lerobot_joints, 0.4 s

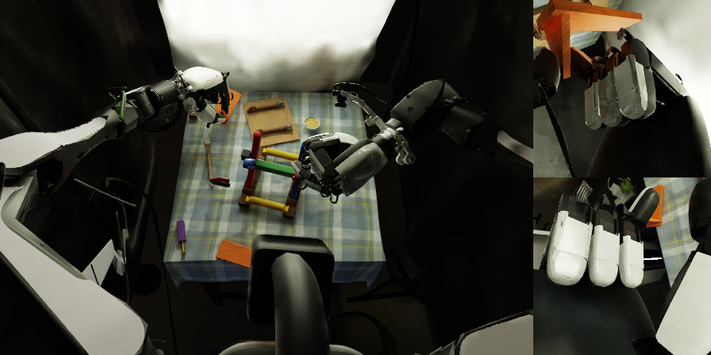R joints -5 -58 67 72 -91 116, 346 -36 223, 31 49 -82, 87 -49 4, 30, tips 45 100 68, 46 44 73, 24 75 6, 38 73 -9, 50 73 -26. L joints 32 -69 97 48 -25 -11, 560 146 81, -21 -76 -61, 93 -35 12, 6, tips 39 -88 69, 39 -55 70, 23 -73 11, 38 -73 -4, 48 -73 -18. Camera -12 25 755, 50 1 -86, 3 -100 1
{"right_j1.pos": -4.8, "right_j2.pos": -58.2, "right_j3.pos": 67.1, "right_j4.pos": 71.8, "right_j5.pos": -91.1, "right_j6.pos": 116.4, "right_grip.pos": 31, "right_thumb_x.pos": 44.5, "right_thumb_y.pos": 100.2, "right_thumb_z.pos": 67.6, "right_index_x.pos": 46.0, "right_index_y.pos": 44.2, "right_index_z.pos": 73.1, "right_middle_x.pos": 23.9, "right_middle_y.pos": 75.5, "right_middle_z.pos": 5.6, "right_ring_x.pos": 38.2, "right_ring_y.pos": 72.9, "right_ring_z.pos": -8.8, "right_little_x.pos": 49.7, "right_little_y.pos": 72.7, "right_little_z.pos": -26.0, "left_j1.pos": 31.6, "left_j2.pos": -68.8, "left_j3.pos": 96.9, "left_j4.pos": 48.3, "left_j5.pos": -25.4, "left_j6.pos": -10.5, "left_grip.pos": 6, "left_thumb_x.pos": 39.0, "left_thumb_y.pos": -87.6, "left_thumb_z.pos": 68.5, "left_index_x.pos": 38.8, "left_index_y.pos": -54.6, "left_index_z.pos": 70.4, "left_middle_x.pos": 22.9, "left_middle_y.pos": -72.7, "left_middle_z.pos": 11.3, "left_ring_x.pos": 38.2, "left_ring_y.pos": -72.6, "left_ring_z.pos": -3.5, "left_little_x.pos": 47.6, "left_little_y.pos": -73.1, "left_little_z.pos": -18.3}

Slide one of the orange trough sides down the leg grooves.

{"right_j1.pos": -4.8, "right_j2.pos": -58.2, "right_j3.pos": 67.1, "right_j4.pos": 71.8, "right_j5.pos": -91.1, "right_j6.pos": 116.4, "right_grip.pos": 36, "right_thumb_x.pos": 44.5, "right_thumb_y.pos": 99.6, "right_thumb_z.pos": 67.5, "right_index_x.pos": 45.9, "right_index_y.pos": 44.9, "right_index_z.pos": 72.9, "right_middle_x.pos": 23.9, "right_middle_y.pos": 75.5, "right_middle_z.pos": 5.6, "right_ring_x.pos": 38.2, "right_ring_y.pos": 72.9, "right_ring_z.pos": -8.8, "right_little_x.pos": 49.6, "right_little_y.pos": 72.7, "right_little_z.pos": -26.0, "left_j1.pos": 26.9, "left_j2.pos": -67.0, "left_j3.pos": 94.1, "left_j4.pos": 65.6, "left_j5.pos": -34.1, "left_j6.pos": -11.5, "left_grip.pos": 0, "left_thumb_x.pos": 39.0, "left_thumb_y.pos": -87.8, "left_thumb_z.pos": 68.6, "left_index_x.pos": 38.8, "left_index_y.pos": -54.5, "left_index_z.pos": 70.4, "left_middle_x.pos": 23.0, "left_middle_y.pos": -72.7, "left_middle_z.pos": 11.3, "left_ring_x.pos": 38.2, "left_ring_y.pos": -72.6, "left_ring_z.pos": -3.5, "left_little_x.pos": 47.6, "left_little_y.pos": -73.1, "left_little_z.pos": -18.3}
